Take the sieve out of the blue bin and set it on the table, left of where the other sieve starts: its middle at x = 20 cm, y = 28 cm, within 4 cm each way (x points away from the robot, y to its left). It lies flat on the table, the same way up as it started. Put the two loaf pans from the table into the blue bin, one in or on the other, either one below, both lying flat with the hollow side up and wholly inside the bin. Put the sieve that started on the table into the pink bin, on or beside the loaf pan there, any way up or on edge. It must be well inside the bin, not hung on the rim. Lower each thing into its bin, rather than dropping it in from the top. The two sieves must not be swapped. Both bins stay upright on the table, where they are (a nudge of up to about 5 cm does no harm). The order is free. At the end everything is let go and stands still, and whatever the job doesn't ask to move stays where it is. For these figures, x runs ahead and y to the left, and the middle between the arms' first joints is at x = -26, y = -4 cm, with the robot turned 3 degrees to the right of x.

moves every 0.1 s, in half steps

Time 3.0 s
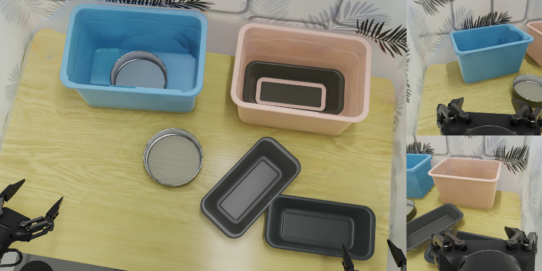C573 R583753271490557582599501511090e572688121 L422753301535557575591500458089e393712159

R498508498497492496460 L505500528494502503460
R495514497496484491460 L512500557489504506460
R499520494496478487460 L520492576489508508460e336448627
R497522492494478487477 L519498572488508510478e311386647
R499522494494478487488 L515510562484510513489
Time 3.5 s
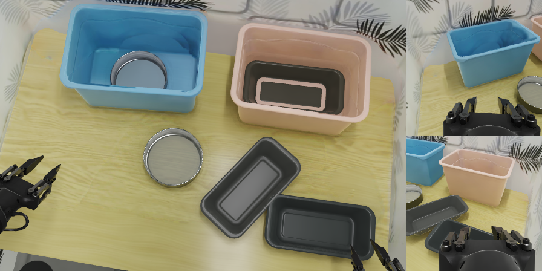C573 R582756270484560579597495524042e578685122 L425751314534564569589501455041e368705180

R497512496497486492500 L509510537489506508500
R499514496495486493500 L504504544491504508500e445438603
R497518494494482491500 L512504557487506506500e444420634
R499520494496478487500 L511502573488508510500
R499514496496486491500 L503502550491504508500
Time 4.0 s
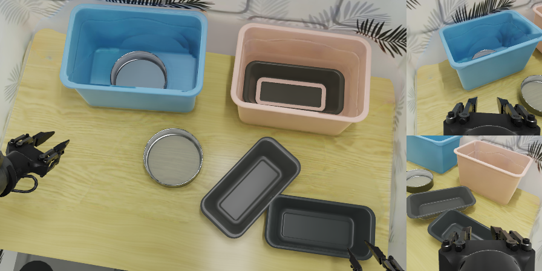C573 R581760269477564573591487540038e586682126 L429752329533573559586501450038e352684215

R497514496495486493500 L503500550491504508500
R497518494494482489500 L508504559487506508500e495388631
R497522494494478487500 L506496578490506512500e512364650
R497514496497484492500 L501504551492504510500
R499514496497486492500 L497504549492502510500
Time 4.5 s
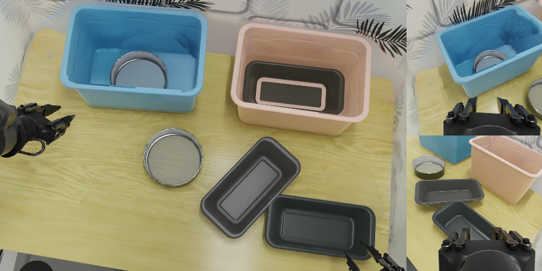C573 R580763269472569567583482553038e593679130 L431752342531581551584502446038e354661243

R499518494496482489500 L509504561487504508500
R495520495494478487500 L510498578488506510500
R497514496495486493500 L501500553493504507500
R497514496497486492500 L501502553491504508500e557440569
R499518494496480489500 L508504559487504508500e578430588
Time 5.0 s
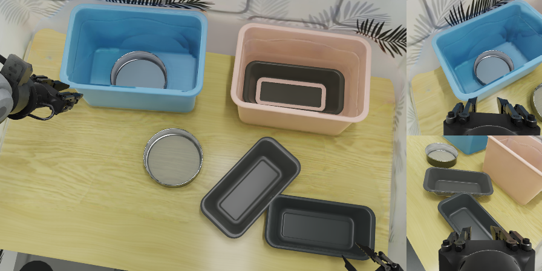C573 R579767267469574560572477565038e599677135 L435752356528587540581501441038e367644265

R497520492494478489500 L504496581490504512500
R497512496497486492500 L497502553491502508500
R497514496496486491500 L501508553491502506500e571470558
R497518494494480489500 L509514561489504506500e594470573
R495520495494476489500 L507514576490506512500
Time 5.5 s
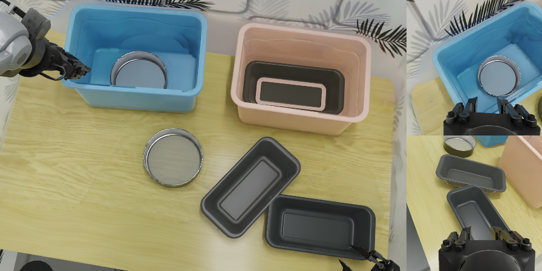C573 R578771266467579552559474577038e605675140 L438753371525592530578500438038e387635283

R500512498497486492500 L497510551494502509500
R497514496497486492500 L503528542
R497518494494482489500 L511548541496502503500e573518548
R495520495494478487500 L519562541492502503500e589528557
R497512496497484492500 L502536532497500507500
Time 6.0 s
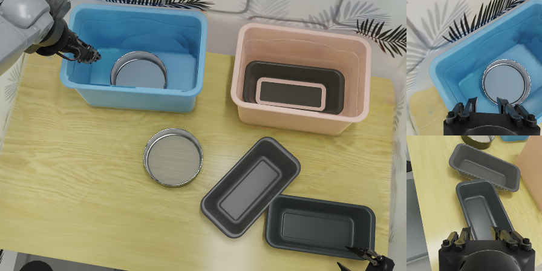C573 R577774266466583544545473585038e611673147 L442762381522594526577500436038e404640295

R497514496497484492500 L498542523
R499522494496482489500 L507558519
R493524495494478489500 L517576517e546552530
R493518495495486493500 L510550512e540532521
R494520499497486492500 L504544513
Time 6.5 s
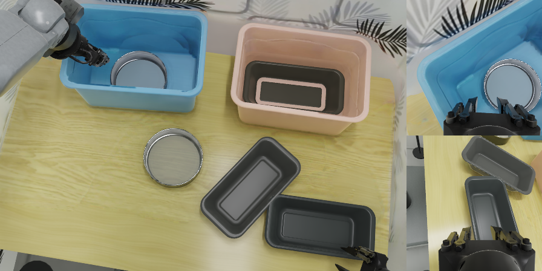C573 R576778265467587537531473591038e616672153 L444774384521594525577500436038e412648300

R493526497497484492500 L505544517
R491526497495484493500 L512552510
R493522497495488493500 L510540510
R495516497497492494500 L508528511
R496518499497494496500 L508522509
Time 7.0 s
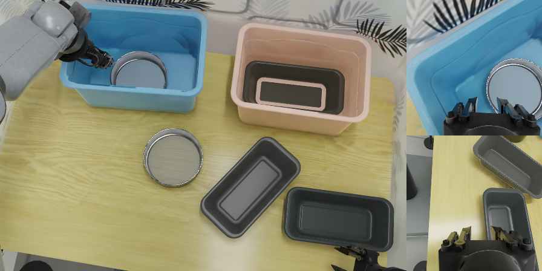C573 R575783265469590532519473594038e620671161 L445785388520594526577501437038e417657303

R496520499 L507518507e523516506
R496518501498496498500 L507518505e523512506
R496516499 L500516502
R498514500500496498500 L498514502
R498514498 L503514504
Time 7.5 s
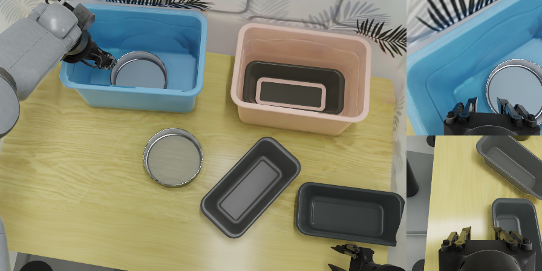C573 R574786266469590531516473595038e622671166 L446788389520594526577501437038e420660304

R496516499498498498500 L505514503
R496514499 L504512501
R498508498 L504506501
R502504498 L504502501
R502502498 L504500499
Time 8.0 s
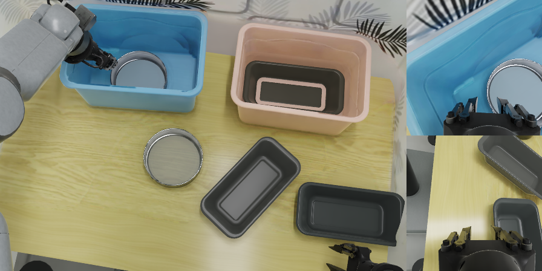C573 R573788266469590530515474595038e624670169 L446790389520594526577501437038e421662305

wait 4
R524504510499500492500 L505512503
R551506523497502484500 L505524507
R566504539498502480500 L505532507
R567502545501502482500 L502530510
R562502542499500482500 L504524511
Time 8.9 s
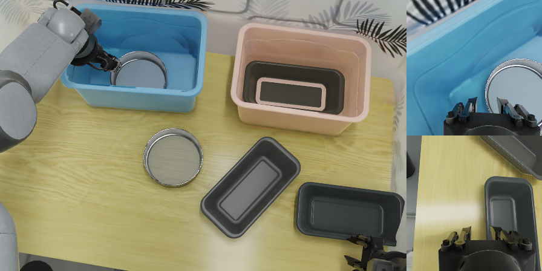C573 R586790271482595527514475596038e626670176 L448796391521594526577500437038e424669305

R539524538500500488500 L504528511
R515544538503500493500 L504534511
R499556518 L504532509500500500500
R494554509 L502526510
R495532505498498498461 L497510509500500500462
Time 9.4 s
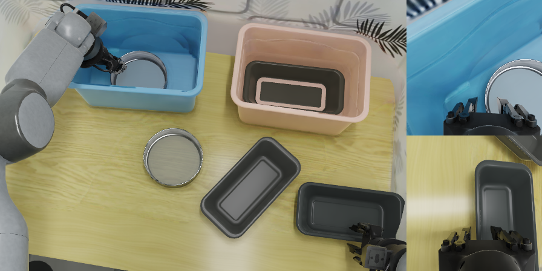C573 R589800278486595528514474595033e629668190 L450803393521594525577500436032e427678305

R498512500498498498461 L496504503500500500462
R498500500500498500473 L494498503500500502473
R500500500500500500492 L494500503500500502493
L494500501
L494500501
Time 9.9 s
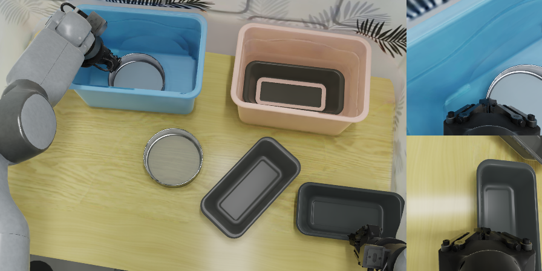C573 R589801278486595527513474596002e629668192 L450803393522594525577500436003e428679305

L494502501
R494488501 L494478501
R488474502 L496456503
R479458508 L501424508
R474444515 L504406511
R470438515 L504396513
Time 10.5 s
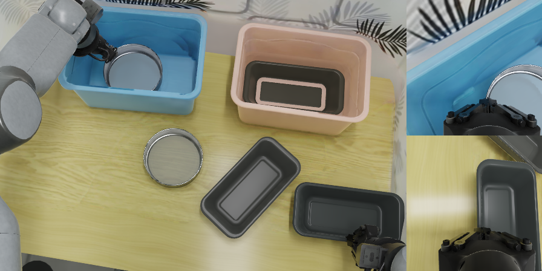C573 R585794277487596526514476596002e628669188 L449788394520595525577500436003e425666305

R470436515 L504396511
R476446516 L503416508
R482462515 L503440506
R490474512 L502460502
R492478510 L502466502
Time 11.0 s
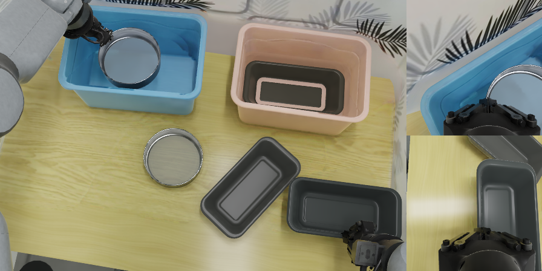C573 R581785278487596526514476596002e628669184 L450772395520595525577500436003e423654304

R494480509 L501472504
R492478510 L501466504e509474496
R489474508 L503458504e511468496
R492478510 L503466508
R495486509 L505484503
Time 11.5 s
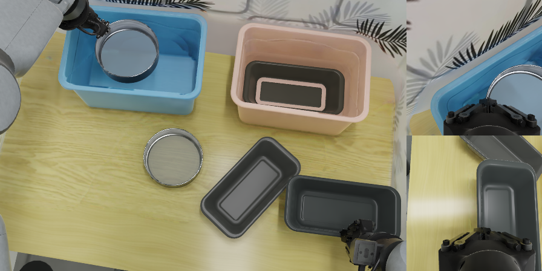C573 R579782278486595526514475596002e628669183 L449766396520595526577501436003e424649303

R499492508 L504498499
R499494506 L504496501
R499494508 L504496501
R499494506 L504496501
R501496506 L504496501
L504498501
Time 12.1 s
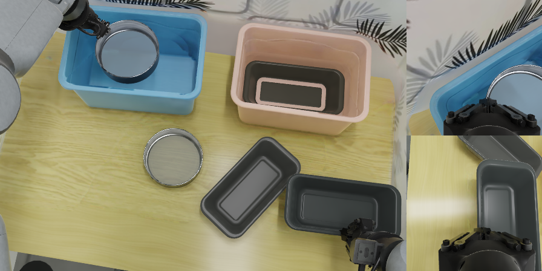C573 R579781279487595527513475596002e628669184 L450766396521595525577500436003e424648303

L502498502
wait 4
R489500506500492500498 L500470498
R478500512500484500498 L497442494
R470500513500478500498 L480434479
R468502516500478500498 L464452458
R468502516498478500498 L458466445
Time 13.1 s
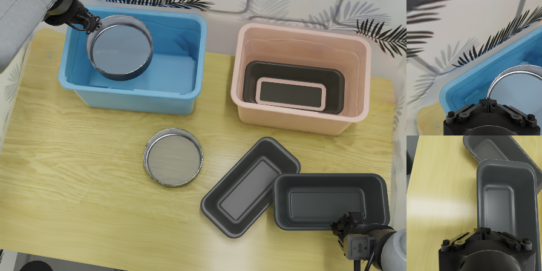C573 R573781282482595525499474597002e629668190 L446753391521594526577500436003e419637299

R468502514498478498498 L459482440e474440468
R468502516500478498498 L456494437e476446470
R466502516500478500498 L449506430
R479502510500486500498 L467506451
R479502508500484500498 L469504453
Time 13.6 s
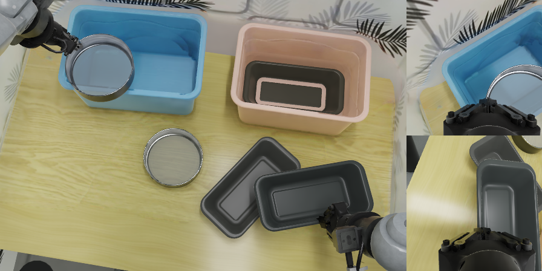C573 R566781286478595523483474595002e629666200 L437751378521594526577500436003e412625292

R473502511498480500498 L464502445
R468504514498478498498 L450504436
R477502510500486498498 L467506453
R477504506498486500498 L469504453e482480477
R473504509498482500498 L462502446e474476470
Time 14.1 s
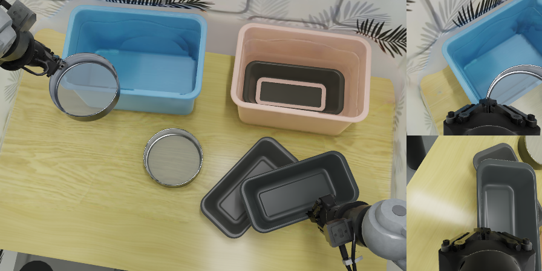C573 R560781289475595519469474591002e629665209 L428751366521594526577500436003e405620285

R468504514498478500498 L450504436
R477502508500484500498 L467506453
R479504508500484498498 L472514456
R471504509498482498498 L467522449
R466504512498478500498 L454530437
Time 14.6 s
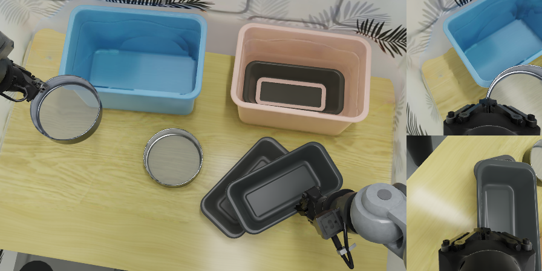C573 R553781292473595514455474585002e627663219 L419754354521594526577501436003e397617279

R477502508500484500498 L472520456e466504480
R479504508500486500498 L483538473e471522495
R472504511498482500498 L491558481
R468504514498478500498 L487576472
R479502508500486498498 L490552477
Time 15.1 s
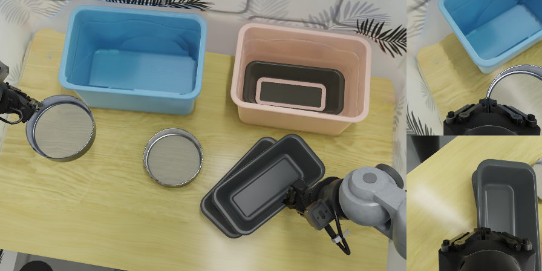C573 R547781295471595510442474577002e624662228 L414765348521594526577500436003e391623279

R481506507500488498498 L496552489
R475510507498484500498 L500566498
R470510511498480500498 L499582492e484562527
R481508507500486500498 L497556494e484546515
R489516504500492500498 L499554496
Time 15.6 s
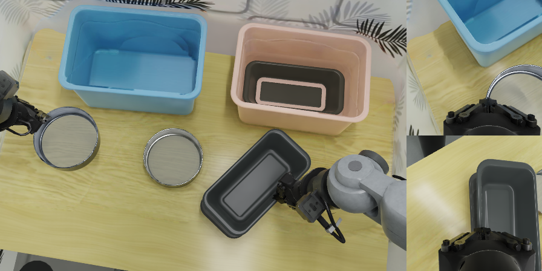C573 R542782298470595507433474570002e621662236 L414779347521594526577500436003e390633284

R492528499 L500564502
R491534497498496498498 L497578494
R495526495 L497552496
R497526494 L498542498e495536509
R499528494 L500542502e495538509
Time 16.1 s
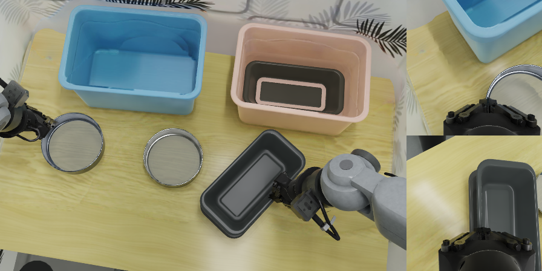C573 R541787299470595506432474568002e620663239 L414792348521594526577500436003e391643289

R501528492 L497544494
R501524492 L497536496
R501516494 L498520498
R501516492 L500518498
R501516494 L500518500
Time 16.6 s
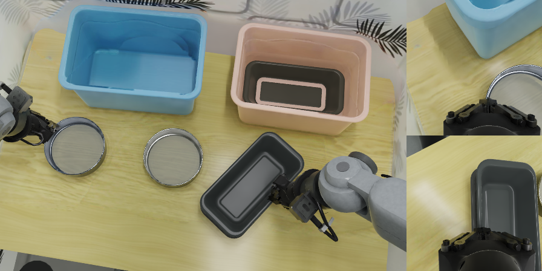C573 R541791299470595506432474568002e619665241 L414798347521594526577500436003e391648291

R501518494 L499520496
R501516494 L500518498
R501516494 L500516498
R501516494 L500516498
R501516494 L500516498
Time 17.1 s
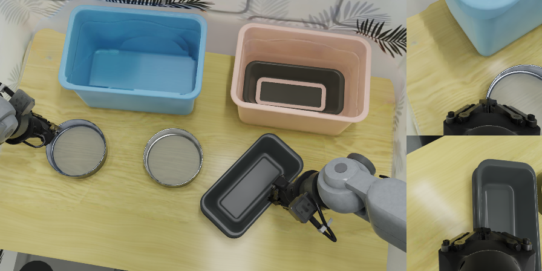C573 R541793299470595506432474568002e619666242 L414802347521594525577500436003e391651292

R501512494 L500512498
R501508494 L500506498
R499506494
R499504494
R499504494
R499504496
R499502496
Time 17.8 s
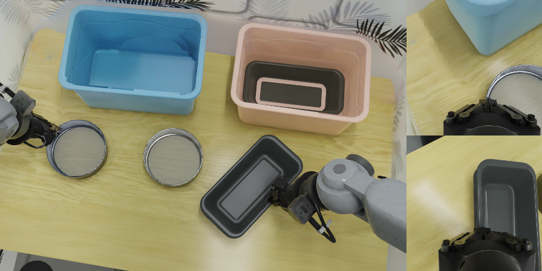C573 R541795298470595506432474568002e618666242 L414803347521594525577500436003e392652292

hold
hold
hold
R500500498500500500518 L500502500500500500526
R500500498500500500518 L500500500500500500526
R500500500500500500515 L500500500500500500521
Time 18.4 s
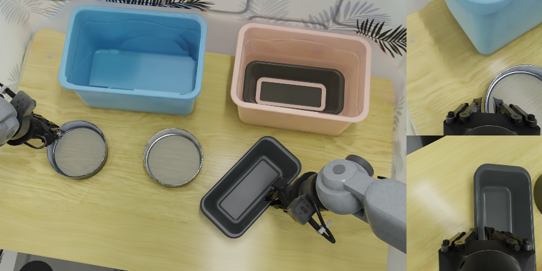C573 R541795298470595506432474568016e618666242 L414803347521594525577500436025e392652292

R502500500500500500505 L500500500500500500506
hold
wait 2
R510474498 L498494498
R518448497 L497490496
R510434510500512502500 L495484497
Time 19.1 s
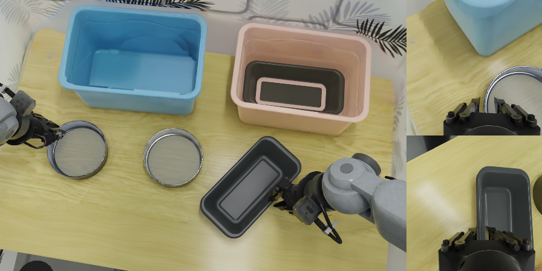C573 R543789297470595505432475570019e620664239 L414802347521594525577500436028e391651292

R498434521499524504500 L491484495
R483456527497532505519 L491480494
R473478531497536505519 L492478491
R464494527495536507514 L492474491
R459500523493534507500 L492472491
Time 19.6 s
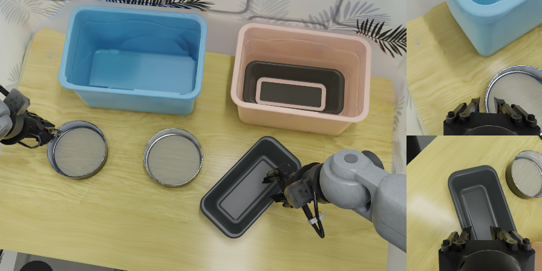C573 R539782303469594510455476586037e620663238 L413797346521594526577500436028e390647290

R461502523493534505500 L494470489
R462500527495536505500 L498470486502500500500
R462500527495536505500 L501470486504502499500e475476474
R462500525495534505500 L507472483504502499500e475478474
R460500525495534507500 L513474481506502499510
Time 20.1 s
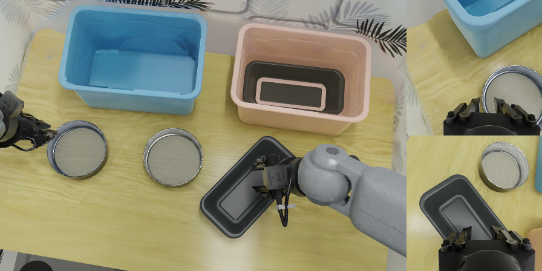C573 R531782310469594516491480598037e617667245 L413789343521594528576502435029e385640284

R460502525493536507500 L517474481508502499510
R462502525493536505500 L517476479508502499507
R462502527495534505500e476512535 L519476480506502499500
R460500525495534507500e474506537 L519476480506502499500
R464502527495534505500 L519476482508504501500
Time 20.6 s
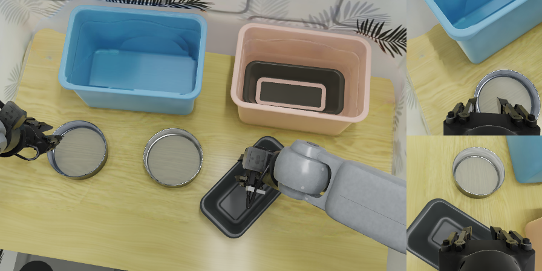C573 R522782317470593521525486596037e612671252 L417783339522591534575507434037e382635279

R464500529495536505500 L517478481508504501500
R462500527493536505500e453464557 L519478480508502499500
R466500528494534503500e453466553 L517478481506502499500
R467498532496532501500 L517480481506502499500
R464500529494534503500 L516482485506502499500e482494479
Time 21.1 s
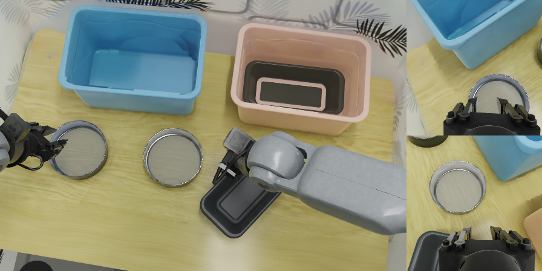C573 R516783323474593525553492585037e604667262 L421778336523589540574511433037e381632276

R460498527495534505500 L514484485504502499500e482496479
R460502525495534505500e456498538 L512484488504502499500
R458504526495536505500e450490541 L510484490506502499500
R467512530496530503500 L508490488
R470516528496522503500 L507492493
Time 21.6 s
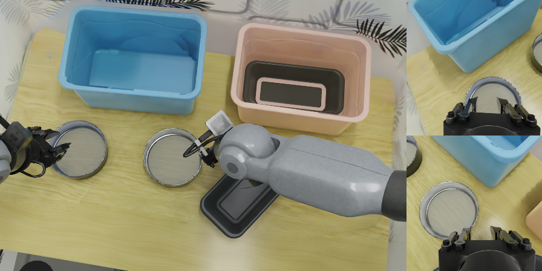C573 R508783329478593528577499564037e594669270 L424775333524587543573513433037e378630272

R473520519496518503500e455488530 L505494495502500500500
R480512512498510502500e460470527 L501496496
R492510512500502498500 L501498496
R496512513 L502496500
R493514507500502500500
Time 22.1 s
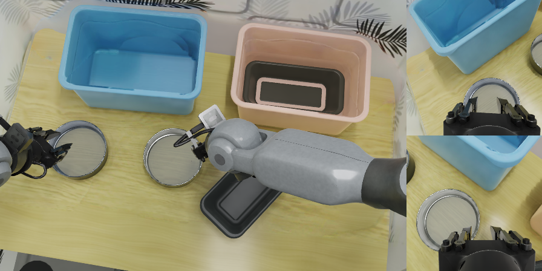C573 R504787333479594528583501556037e586667275 L425774333524587544573514433037e378630271

R494516503e474478515 L500498498
R494514503e470472515 L500498498502502500500
R499510508502500498500
R497508509 L500498498
R497508505 L500498498
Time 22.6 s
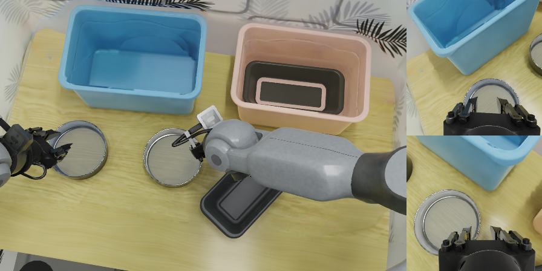C573 R503790334480594529583501556037e582664278 L425773332524586544572514432037e378629271

R498506500e487490506
R498504498e489488506
hold
hold
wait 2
R495516507
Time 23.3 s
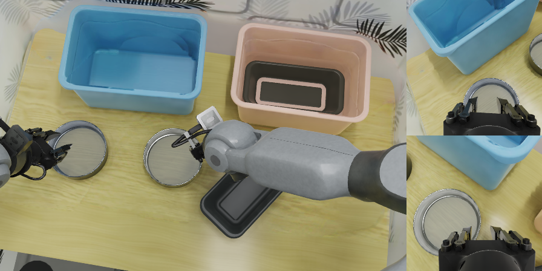C573 R503791334480594529583501556037e580664278 L425773332524586544572514432037e377629271

R492534514
R490550514500502500500
R490556510
R491552508
R493546507
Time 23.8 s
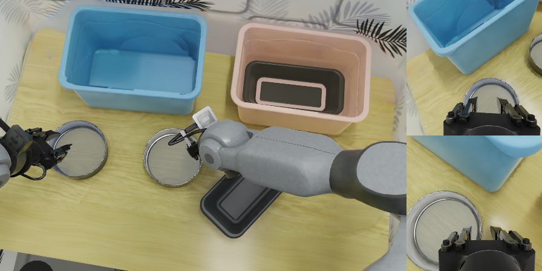C573 R500801338479593529584501555037e575670281 L425773332524586544572514432037e377629271

R497526505498500498462
R498512500498500500462
R500504500500500500473
R502502500500500500493
R504504499
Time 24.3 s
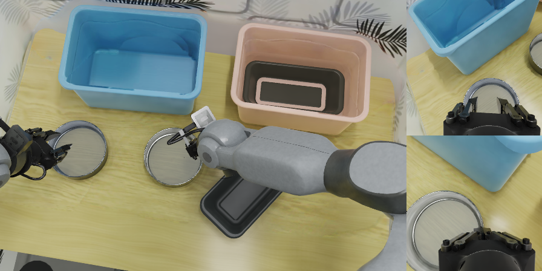C573 R499803338479594528584502555003e574672281 L425773332524586544572514432037e377629271

R504504497
R502504498
R502478498
R502452498
R500422502
R495404509
R495414509
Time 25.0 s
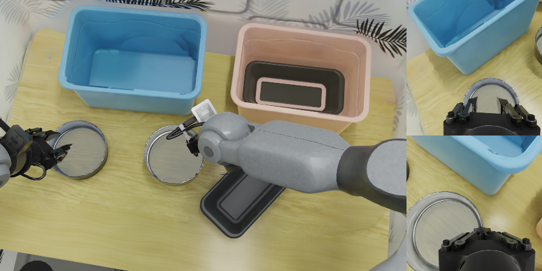C573 R501791337480594528584502555003e577664280 L425773332524586544572514432037e377629271

R495430507
R497462505
R495482505e496480501
R496494501e492486501
R496494501
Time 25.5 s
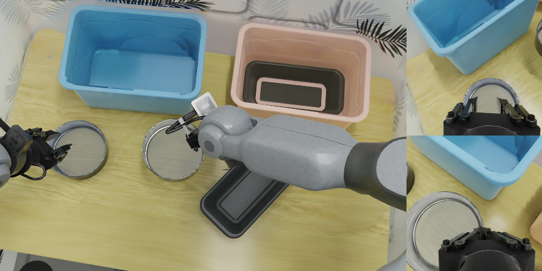C573 R501785338480594528584501555003e578659279 L425773332524586544572514432037e377629271

R496494501
R496494499
R496496501
R496496501
hold
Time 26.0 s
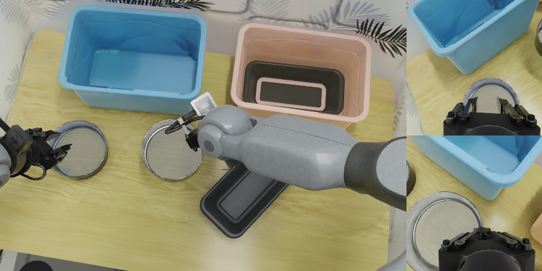C573 R500784338480594528584502555003e579658279 L425773332524586544572514432037e377629271

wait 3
R520480500500504500498
R541462501500506500498
R558448504502508500498 L519502493
R560444504502510500498e530440472 L536502485
R559444502500510500498e523434471 L547504477502502500500
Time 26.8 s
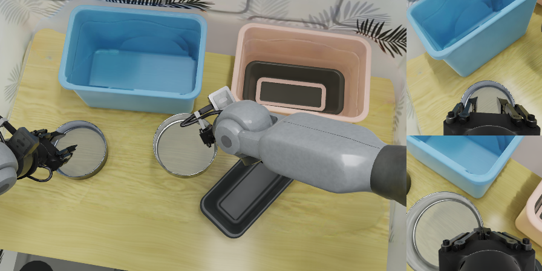C573 R509774338481594529587502550003e584650274 L429773331524586545572515433037e378630272

R541464505 L529504483
R541466505500504498498 L541508477
R548460498500506498498e517452473 L556506474
R560446504502510500498e520440464 L573508465502502500500e506526523
R543462503 L548506473e500522512
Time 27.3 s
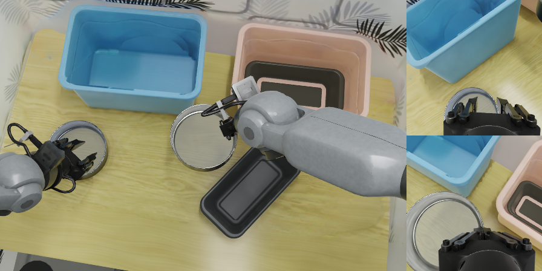C573 R520764338483594531589501545003e588638268 L440774326524585547572517433037e380633276

R543466504500506500498 L550508471
R551462503498506500498 L556506472500502500500
R563450509500510500498e512446463 L573508463502504500500
R542466507502506500498e492448477 L548508473
R548472516502506498498 L550508471e514526524
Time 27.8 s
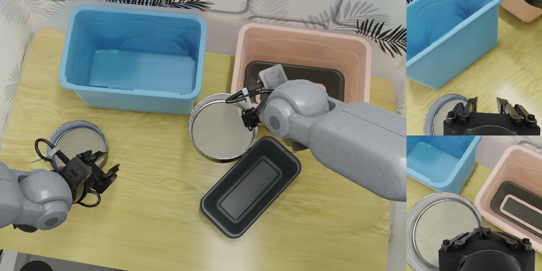C573 R530755340484593532591502540003e591630262 L452775320525584548571518432037e384637282

R556476520500508498498 L558506473502502500500e522532531
R571470532500510498498 L575508462
R549480522502506500498e488468488 L550508471
R548490530502508500498e479470496 L550506473
R559496534499508496498 L558506473502500500500
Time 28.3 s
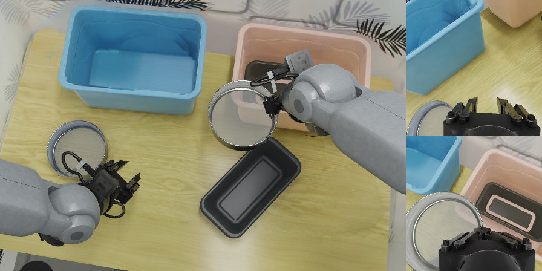C573 R542751345486594532594502535003e590624259 L466776315524583550571520433037e392644290

R569494547500510498498 L575508462504504497500
R544498531500506500498e481488505 L548508471e529532525
R546506532500506500498e474488513 L546508472e529534523
R554506541499506496498 L558506473500500502500
R566504553501510496498 L575508464502502500500
